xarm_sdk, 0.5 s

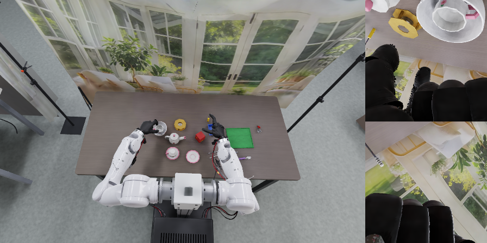R 512 -145 188, 42 91 -6, -90 41 -12, 93, tips -35 -86 201, -24 -207 199, -3 -123 118, 10 -123 107, 24 -121 99. L 490 209 157, 14 -78 -61, 98 20 -3, 37, tips -28 118 198, -24 164 197, -28 122 116, -12 121 111, 6 120 103. Camera -155 36 1408, 49 -1 -87, 2 -100 2
right.set_servo_cartesian([512.0, -144.9, 187.6, -114.8, 82.5, -49.3])
right.set_gripper_position(850)
right.move_thumb(-34.7, -86.3, 200.6)
right.move_index(-23.9, -206.9, 198.5)
right.move_middle(-2.6, -123.0, 118.5)
right.move_ring(10.0, -123.4, 107.4)
right.move_little(23.6, -120.5, 99.2)
left.set_servo_cartesian([489.7, 208.5, 157.3, -177.3, 52.4, 103.8])
left.set_gripper_position(343)
left.move_thumb(-27.6, 118.3, 198.0)
left.move_index(-24.1, 164.1, 197.3)
left.move_middle(-27.5, 122.4, 116.4)
left.move_ring(-11.9, 120.6, 111.3)
left.move_little(6.2, 119.6, 103.4)

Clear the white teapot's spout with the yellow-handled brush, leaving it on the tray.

left.set_servo_cartesian([499.4, 236.5, 144.6, -179.5, 43.4, 101.9])
left.set_gripper_position(337)
